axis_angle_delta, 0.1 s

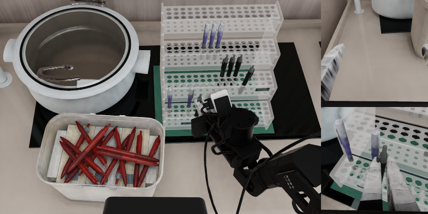R 453 -109 128, 89 37 -27, 39 -92 0, 9. L 130 333 154, 99 3 -10, 2 -100 -6, 101. Camera -1 -4 854, 52 -1 -86, 0 -100 2

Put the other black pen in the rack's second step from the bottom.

right position: 0.2 -0.2 5.2; rotation: 0.56 -0.69 0.46 1.7; gripper: 0.0
